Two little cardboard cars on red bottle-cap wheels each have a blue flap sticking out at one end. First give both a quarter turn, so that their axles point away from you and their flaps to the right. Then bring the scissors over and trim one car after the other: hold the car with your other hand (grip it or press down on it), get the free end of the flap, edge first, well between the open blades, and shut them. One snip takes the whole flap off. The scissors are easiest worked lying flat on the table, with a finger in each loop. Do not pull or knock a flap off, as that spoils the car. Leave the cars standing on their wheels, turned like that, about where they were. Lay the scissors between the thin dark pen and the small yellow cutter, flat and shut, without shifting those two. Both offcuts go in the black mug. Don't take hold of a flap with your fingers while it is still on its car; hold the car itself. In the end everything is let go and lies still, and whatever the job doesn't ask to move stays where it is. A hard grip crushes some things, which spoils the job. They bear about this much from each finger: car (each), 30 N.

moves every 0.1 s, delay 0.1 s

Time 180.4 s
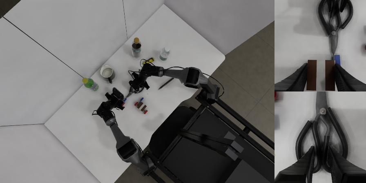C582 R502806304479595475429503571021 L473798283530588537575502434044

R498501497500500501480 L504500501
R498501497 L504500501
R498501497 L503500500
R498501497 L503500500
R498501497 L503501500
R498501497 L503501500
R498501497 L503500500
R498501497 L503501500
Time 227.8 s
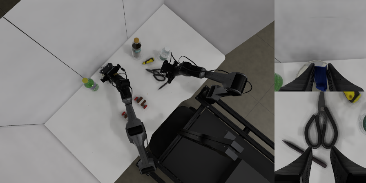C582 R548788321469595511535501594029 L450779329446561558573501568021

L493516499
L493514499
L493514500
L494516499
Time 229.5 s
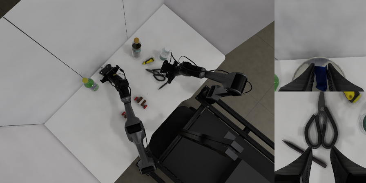C582 R548788321469595511535501594029 L448787329445562556572502569021

hold
hold
hold
L500499500500500500514
L501499500500501500509
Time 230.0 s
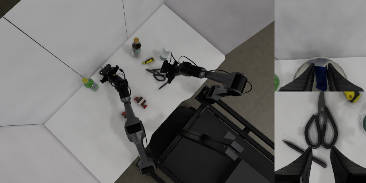C582 R548788321469595511535501594029 L447788329445562556572502569024

hold
hold
hold
hold
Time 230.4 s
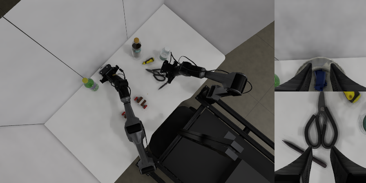C582 R548788321469595511535501594029 L447787329445562556572502569031

L505489496
L509478492
L512468488501500500500
L516463487
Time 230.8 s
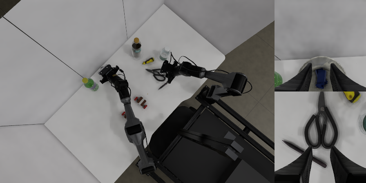C582 R548788321469595511535501594029 L448784327445562556573502569030

L522462481
L526464476
L519475481
L510486490
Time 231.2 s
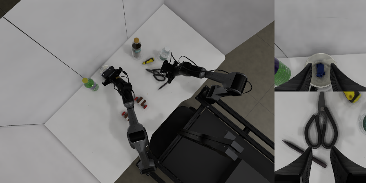C582 R548788321469595511535501594029 L455772322446562557573502568030

L503496496
L501500497
L501499498
L501498498
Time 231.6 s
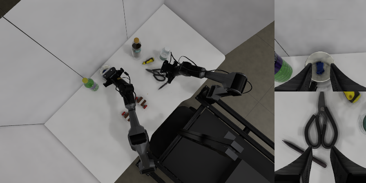C582 R548788321469595511535501594029 L456770320446562557573501568030

L501498499
L501498500
L500498500
L500498500
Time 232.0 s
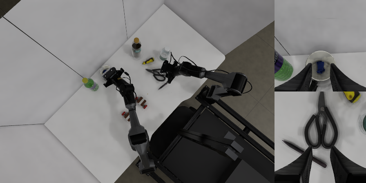C582 R548788321469595511535501594029 L456770320445562556573502569030

hold
hold
hold
hold
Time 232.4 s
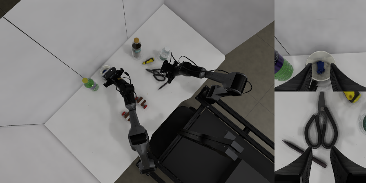C582 R548788321469595511535501594029 L456770320445562556573502569030

hold
hold
hold
hold
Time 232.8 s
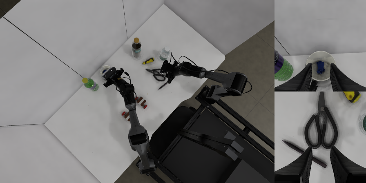C582 R548788321469595511535501594029 L456770320445562556573502569030

hold
hold
hold
hold
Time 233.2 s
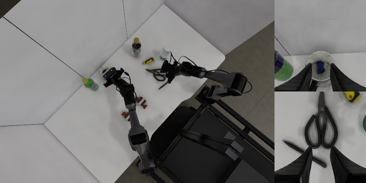C582 R548788321469595511535501594029 L456770320445562556573502569030

hold
hold
hold
hold
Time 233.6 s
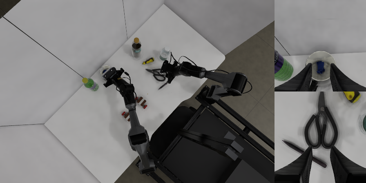C582 R548788321469595511535501594029 L456770320445562556573502569030

done
